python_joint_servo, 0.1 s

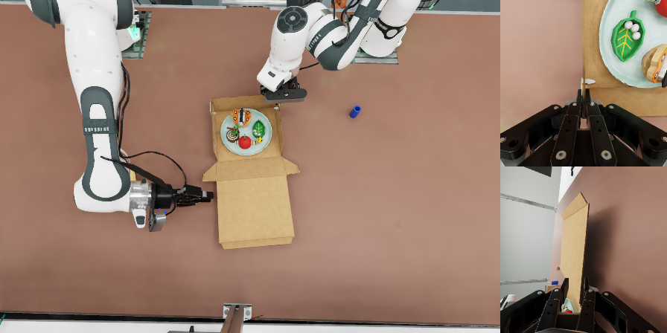R joints 37 63 -31 -77 103 98 -47, 656 -107 71, -9 91 -41, 15 -39 -91, 30. L joints -39 14 -12 -134 4 147 -61, 314 115 84, -1 0 -100, 9 -100 0, 6. Camera 838 29 927, -32 -1 -95, -2 100 0
right.servo_j([0.641, 1.101, -0.536, -1.341, 1.790, 1.717, -0.818])
right.gripper.move(0.030)
left.servo_j([-0.685, 0.244, -0.211, -2.335, 0.072, 2.563, -1.059])
left.gripper.move(0.006)

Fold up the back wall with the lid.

right.servo_j([0.646, 1.117, -0.532, -1.321, 1.795, 1.727, -0.802])
right.gripper.move(0.029)
left.gripper.move(0.000)
